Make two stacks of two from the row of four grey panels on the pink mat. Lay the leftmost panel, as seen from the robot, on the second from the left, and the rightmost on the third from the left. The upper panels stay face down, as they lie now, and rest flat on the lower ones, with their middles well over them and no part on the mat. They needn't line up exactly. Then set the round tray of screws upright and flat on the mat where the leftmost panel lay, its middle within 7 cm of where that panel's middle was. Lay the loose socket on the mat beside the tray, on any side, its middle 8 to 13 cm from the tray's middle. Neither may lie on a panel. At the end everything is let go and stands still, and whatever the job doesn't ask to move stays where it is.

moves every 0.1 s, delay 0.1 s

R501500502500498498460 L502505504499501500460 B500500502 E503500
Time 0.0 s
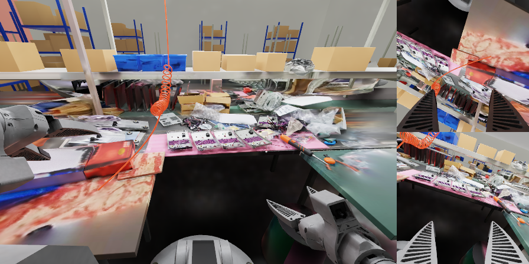C527 R570601336499539592595470513119e547561175 L418552336497560580414539468119e386531198 E500527

R501500503500496495460 L503509507499501501460
R501500504500494494460 L503511509499501501460e497479501
R501500505500494494483 L505511509499502501482e497474500
R500500505500494495492 L505516507497502501491
R500500503500496496500 L504510504
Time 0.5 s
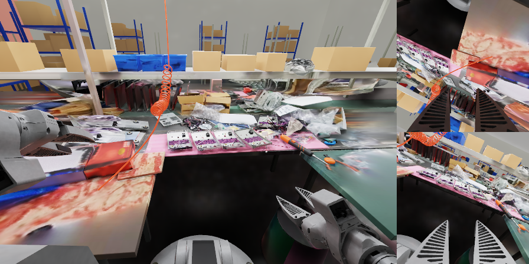C527 R571601337495540592590462522057e552564175 L420557340498561579412537470056e385525199 E500527

R499500503500497497500 L503507506498501501500
R500500503500497497500 L503510508e495484509
R501500503500497496500 L504511509498501501500e495484510
R501500503500496496500 L506513508497502501500
R501500503500496496500 L505512509498502501500
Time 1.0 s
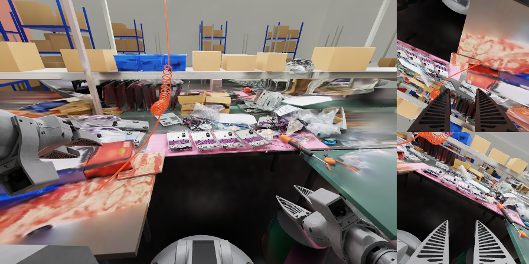C527 R571601338492540591586457526057e556566177 L422562343499564577411534471056e382520204 E500527

R500500503500496496500 L505511509498502501500
R500500503500496496500 L505511509
R501500503500496496500 L504510510498502501500
R501500503500496496500 L505510509498502501500
R500500503500496496500 L506511509498502502500
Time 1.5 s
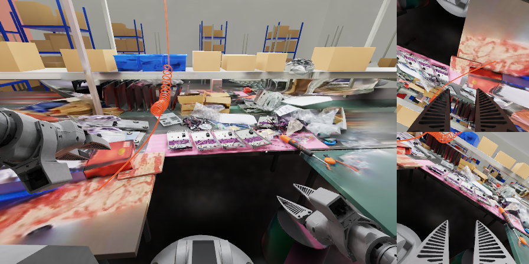C527 R572602339489541590581451532057e561568178 L424567348500566575409532472056e379518212 E500527

R500499503500496496500 L507510510498502502500
R501499503500496496500e505505505 L505510510498502502500
R501500504500497496500e504506505 L505510510498502501500e496502519
R502500504501497496500 L506510509498502501500e496502519
R501500503500496496500 L505506511499502502500
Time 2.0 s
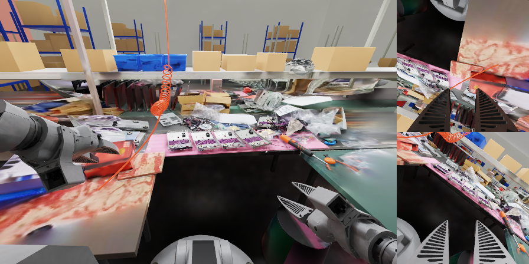C527 R572602341487542590576446537057e565571180 L428573352501569572408529475056e377516221 E500527

R500500502500496497500 L505508509
R500500503500497497500 L505508509498502502500
R501501503500496496500 L506509509498502502500
R502500503500496496500 L506510509498502502500
R500500504500496496500 L506510510498502501500
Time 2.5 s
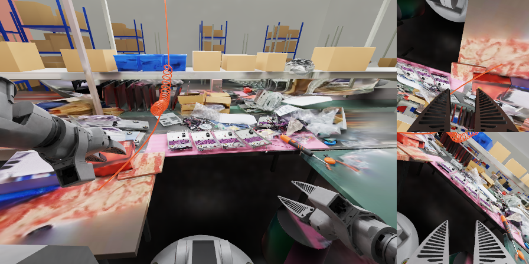C527 R573602342484543589569441541057e569572181 L431577357502571570406525477056e376514230 E500527

R500499504500496496500 L507510510498502501500
R501500503500496496500 L507510510498502502500
R501500503500496496500 L507509510498502502500
R500500503500497497500 L505507507
R501500505500493492500 L505507507498502501500
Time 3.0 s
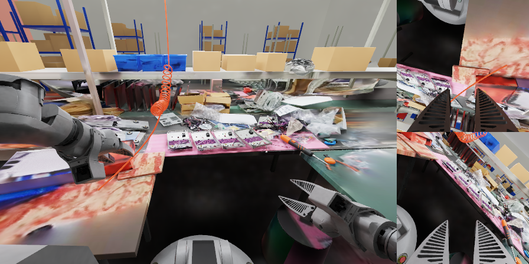C527 R573602343481545587563437546057e576574185 L434581361503573568405522480056e376513239 E500527

R504500508500488487500 L506509508498502501500
R504500510500486485500 L507508506498502501500e502501516
R502500511500486485500 L505505505
R502501511500485485500 L503496508500501501500
R504501510500485485500 L503501506
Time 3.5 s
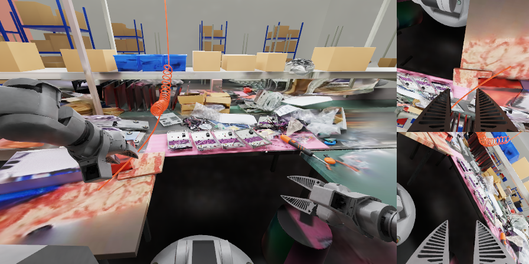C527 R575603347473551582534425557057e591575192 L437584364503575566404520481056e377513244 E500527

R504500510500486485500 L503504505499501501500
R503500510500486486500 L503504504
R503500511500486485500 L504498508500501502500
R504500511500486485500 L504493510
R504500510500486485500 L507485516503502502500e500511515
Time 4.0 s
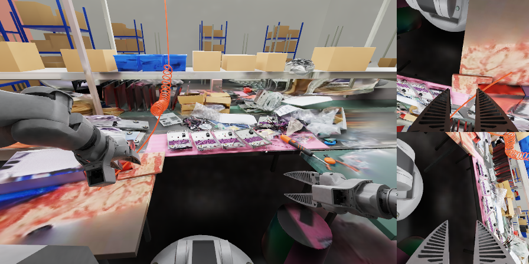C527 R577604351468559574499422562057e607572204 L438592363503579561403518481056e377515249 E500527

R505501510500486484500 L507482519503503502500
R505500511500486484500 L507481519504503501500
R505500511500486485500 L507481519504502501500
R506500511500486485500 L507491513501502501500
R506500510499486484500 L506485516503502502500
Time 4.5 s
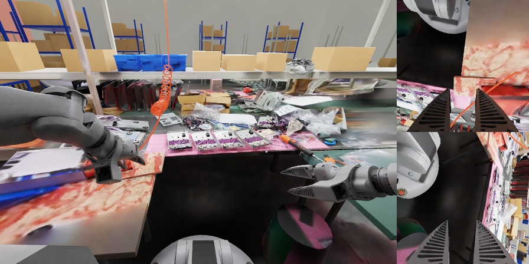C527 R580605356468568566464427558057e619565218 L441594367504580559403516484056e378520257 E500527

R506499510500486484500 L507486516503502502500e499510517
R505498511500486485500 L507487516503502502500e499522519
R506499511500486485500 L511490516502503501500
R506499511500486484500 L510497514500502500500
R505500511500485485500 L510498514500502501500
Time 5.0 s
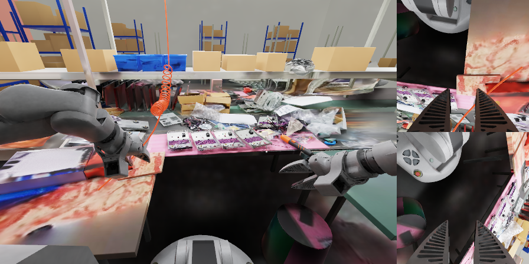C527 R583605360472577558433441546057e627555232 L445594371503581559402513487056e378526266 E500527

R505501510500485485500 L509500512500502501500
R505500510500486485500 L507495515501502501500
R504500510500486485500 L508499513499502502500
R504500509500489487500e502487525 L508498514500502502500
R503499507500492490500e501493520 L507490519502502501500
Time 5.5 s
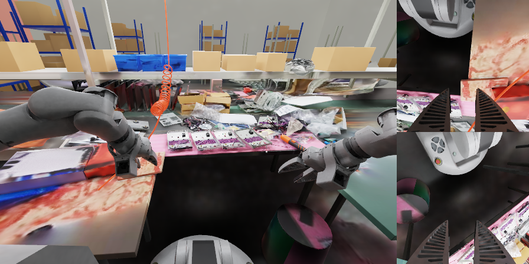C527 R585608363479584550412461528057e631545245 L450597375504583556401510491056e381527276 E500527

R503492510501494494500 L507498512
R503495507501495495500 L507500511499502502500e506492516
R503498505500495494500 L508502511499502502500e507490519
R501500503500495495500 L507492515501501501500
R502500504500495494500e500497511 L509496513500501501500
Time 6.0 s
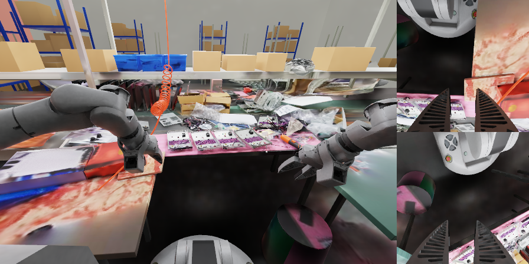C527 R586606366483585549407470519057e631542251 L454599380504585553400508494056e384525284 E500527

R503500504500494494500e500501513 L510502511499502502500
R503488513503493493500 L510499513499503502500
R503489512502495494500 L508499512
R503488512502495494500 L509500510499502501500
R502487512503494494500 L509503508
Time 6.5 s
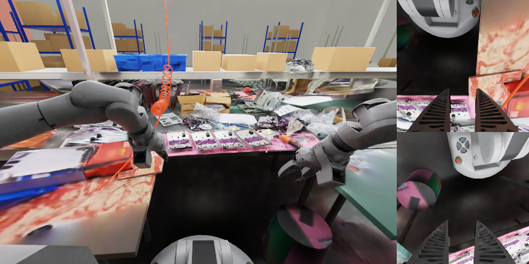C527 R587610366487589544402481511057e631542257 L459602383503586550400505498056e388523292 E500527

R502486513504494494500 L509500509499502501500
R502490510502495494500e497508514 L508502508499502502500e509487513
R502492508501495495500e495515515 L507501508e508484512
R498487510503496497500 L505492511501501500500
R500493507502497498500 L504494509
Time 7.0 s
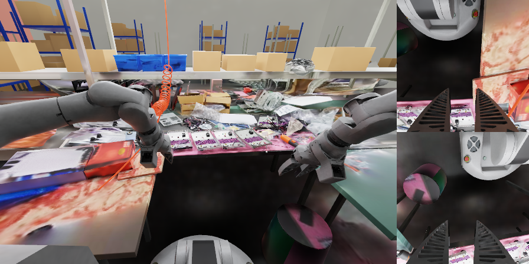C527 R588607370491589546401490502057e630545263 L463604387503587548400503500056e392520298 E500527

R501499503500497497500e493517510 L505500505499501501500
R501498504500498497500e492518511 L506502504e507487509
R496498503501498499500 L505502504499501501500e507484508
R498498503501498499500 L505492509
R500500502500498498500 L505496507500501500500
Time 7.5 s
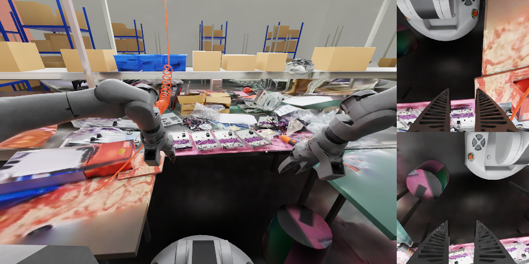C527 R589607371494589546400494498057e628549267 L465605389502588547400501502056e395516301 E500527

L504500503
R502497503501498498500 L504501502e505486504
R502499502 L504501502e505484504
L503491508
R500500501500499499500 L503495505500500500500
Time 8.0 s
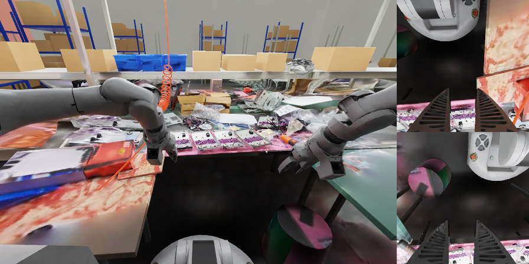C527 R589607371495589546400496495057e627550268 L466605390502589546400501503056e397512303 E500527

L503500502
R501499502500499498500 L502501502e505488503
L501501501e505485503
R500498502 L503492507501500500500
R501500500500498499500 L503495506
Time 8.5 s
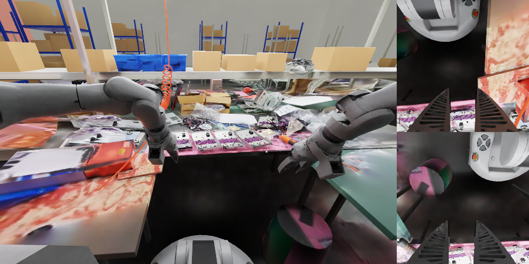C527 R589607372496589546400498494057e627550269 L468606390502589545400500504056e399508305 E500527

L502500503
R500500501e501495502 L502501501
R500500502500499498500e501494503 L502501501499501500500e505488502
R502499502 L502501501e506485503
R502498502 L503493507
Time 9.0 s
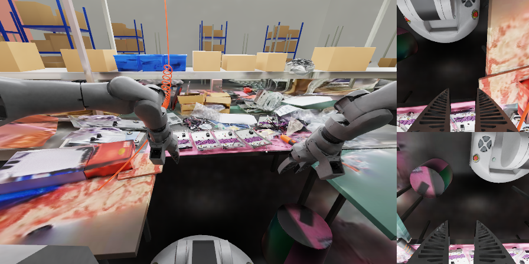C527 R589607372496589545400500493057e627549269 L468607390502590544400500505056e401506306 E500527

L502495504
R500502499
R500502499
hold
hold
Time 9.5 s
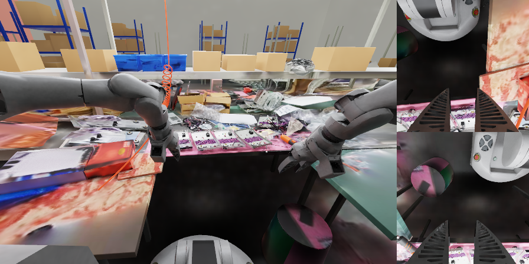C527 R590607372497589545400500492057e627548270 L469606391502589545400500505056e401504306 E500527

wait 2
B505498501
B509497503
B514495504
B518493505
B520492505
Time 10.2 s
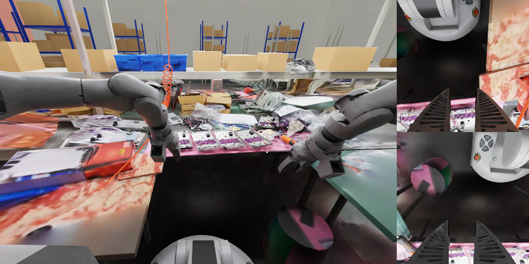C527 R590607373496589545400500492057e628548271 L469606392502589545400500504056e402504307 E500527

B520491505
B521491505
B520491505
B520491505
B520491506
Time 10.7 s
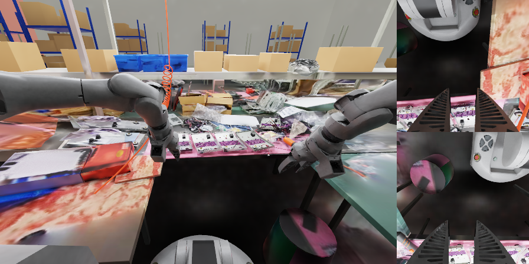C528 R589610379497589545400500493057e627552277 L469609399502589545400500505056e401507314 E500527

B520491506
B521492505
B521492505
B521492505
B521491505
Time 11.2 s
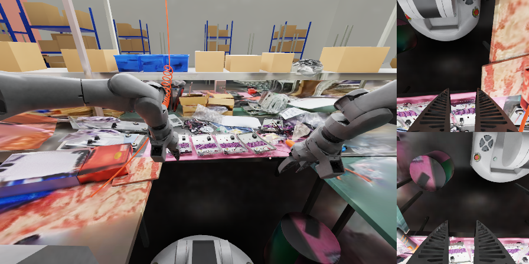C527 R586613379496589545400500492057e625555276 L466612397502589545400500504056e399510312 E500527

B520491505
B520491505
B520491505
B520491506
B520491506
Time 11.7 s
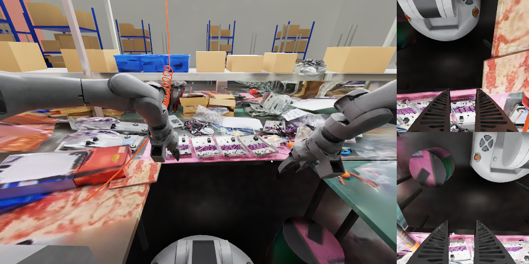C527 R592608373497589545400500493057e629550271 L471607393502589545400500505056e403505309 E500527

B520491505
B520491505
B521491505
B521491505
B521491505
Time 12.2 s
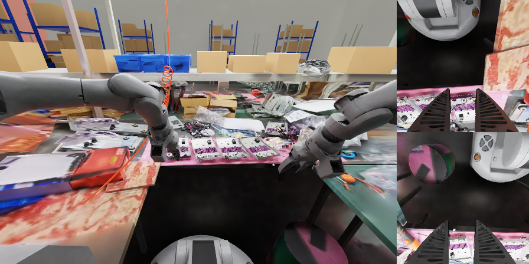C527 R590613378496589545400500492057e629554276 L469612397502589545400500504056e402510311 E500527

B520491505
B520491505
B520491505
B520491505
B520491505
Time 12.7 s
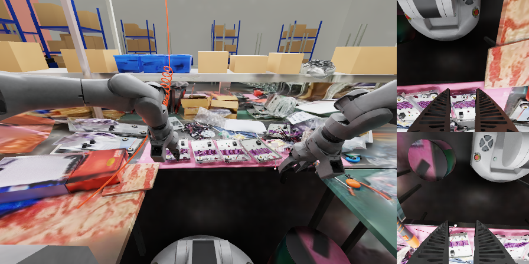C528 R591609379496589545400500491057e630551277 L470608397502589545400500503056e403506311 E500527

B520491505
B520491505
B521491505
B521491505
B521491505
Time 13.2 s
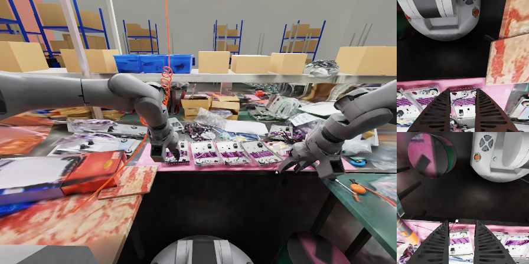C527 R592608377496589545400500491057e631549275 L471607395502589545400500504056e404505310 E500527

B521491506
B520491506
B520491505
B520491505
B520491505
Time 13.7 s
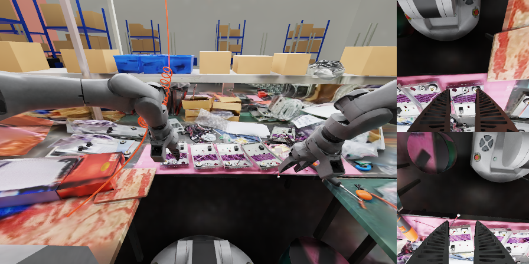C527 R590610377497589545400500492057e628551275 L469609397502589545400500504056e402507312 E500527

B520491505
B520491505
B520491505
B520491505
B520491506
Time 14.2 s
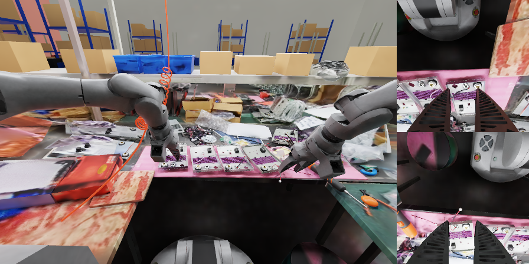C527 R592606380496589545400500491057e631548278 L471606397502589545400500503056e405504311 E500527

B520491505
B520491505
B521491505
B521491505
B521491505
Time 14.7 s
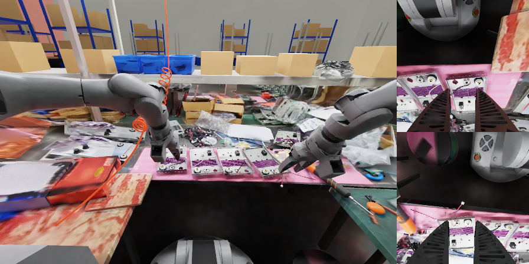C527 R589607375497589545400500493057e626548272 L468606395502589545400500505056e400504310 E500527

B520491506
B520491505
B520491505
B520492505
B520491505
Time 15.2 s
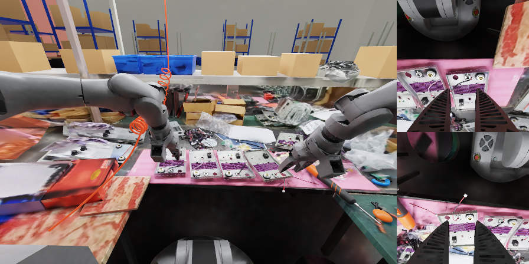C528 R590608376496589545400500491057e630549275 L469607394502589545400500503056e403505308 E500527

B520491506
B520491505
B520491505
B520491505
B520491505
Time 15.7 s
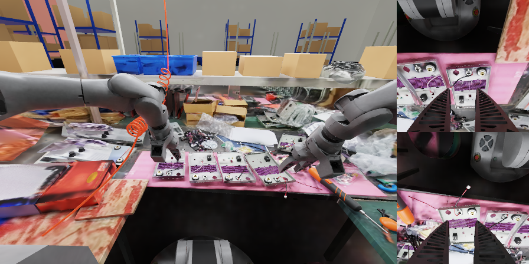C527 R590609379496589545400500491057e630550277 L470608397502589545400500503056e403506311 E500527

B520491505
B520491505
B520491506
B520491506
B521491505
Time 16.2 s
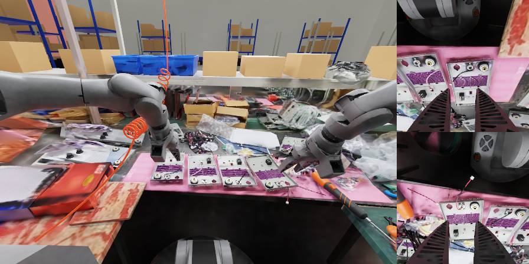C527 R592609381496589545400500491057e631550279 L471608399502589545400500503056e404506313 E500527

B521491505
B521491505
B520491505
B520491505
B520491505
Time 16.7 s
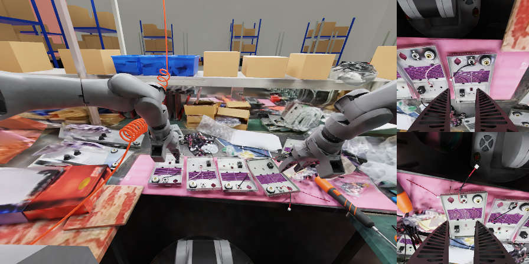C527 R590606379496589545400500492057e628548277 L469605398502589545400500504056e402503312 E500527

B520491505
B520491506
B520491506
B520491505
B520491505
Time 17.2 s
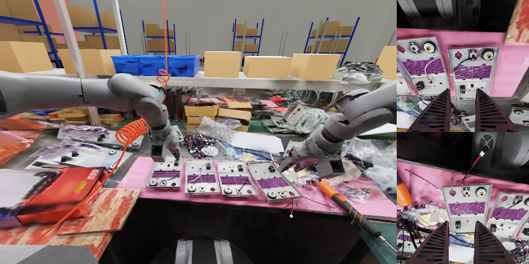C527 R587606377496589545400500491057e626547275 L466605396502589545400500504056e399503310 E500527

B520491505
B520491505
B520491505
B520491505
B520491505
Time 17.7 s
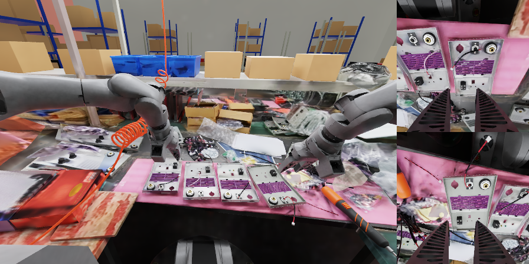C527 R594610379496589545400500492057e632551277 L473609397502589545400500504056e406507312 E500527

B520491505
B520491506
B520491505
B520491505
B520491505
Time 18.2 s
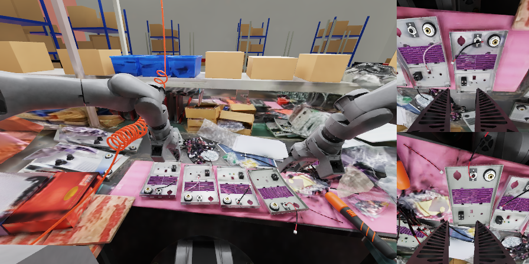C526 R592611383496589545400500491057e631552281 L471610401502589545400500503056e404508315 E500527

B520491505
B520491505
B520491505
B520491506
B520491506
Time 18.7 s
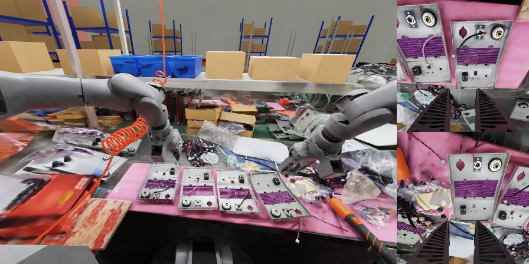C527 R589604381497589545400500492057e626545278 L468603400502589545400500504056e400501315 E500527

B520491505
B520491505
B520491505
B520491505
B515492504
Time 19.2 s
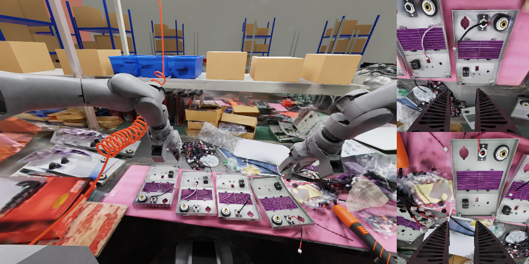C528 R587612378495589545401500490057e627554276 L466611395501589545400500502056e401509308 E500527

B511494502
B506496501
hold
hold
hold
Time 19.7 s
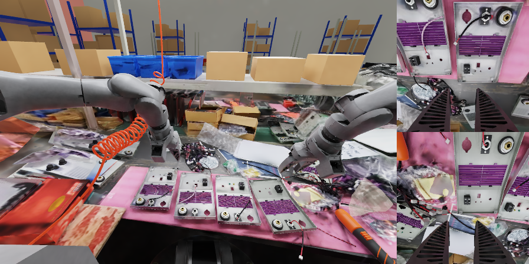C527 R592611377497589545400500492057e630554274 L472610397502589545400500505056e404508312 E500527

hold
R499507500e499504500
R497523499500499500500e497512497
R495540496e495521491
R493550491e494526486
R493549488e494524485
R494535489e495517488
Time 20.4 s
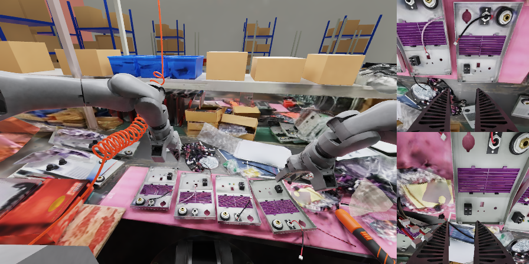C527 R591628376497589546400501491057e628560271 L472610397502589545400500505056e404508312 E500527

R496517493e498508494
R498505498
hold
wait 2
L501515500e503502503
L500547498e509508509
